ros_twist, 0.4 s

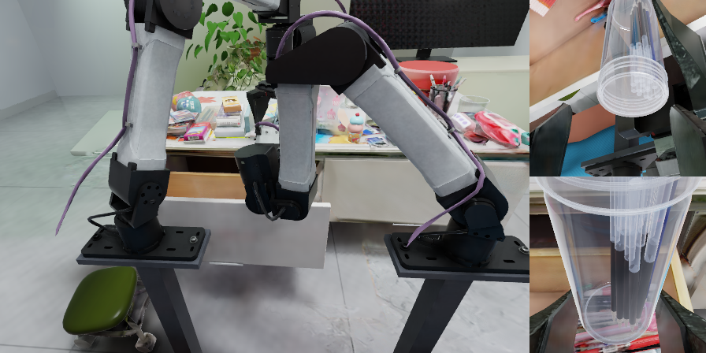R 273 52 457, 100 -7 -5, -7 -100 1, 51. L 288 55 578, 3 0 -100, -60 -80 -2, 71. Camera -320 11 819, 84 9 -54, 8 -100 -4

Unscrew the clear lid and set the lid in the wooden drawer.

right_twist: {linear: {x: 0.000, y: 0.000, z: 0.000}, angular: {x: 0.00, y: 0.00, z: 0.00}}
right_gripper: {position: 0.036}
left_twist: {linear: {x: 0.000, y: 0.000, z: 0.000}, angular: {x: 0.00, y: 0.00, z: -0.01}}
left_gripper: {position: 0.070}
